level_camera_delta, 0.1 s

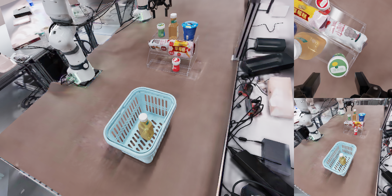R 33 450 1119, -1 100 -1, -100 -1 -6, 63. Camera 743, -9 74 66, 99 12 0

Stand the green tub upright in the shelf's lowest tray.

R501512500500500499501
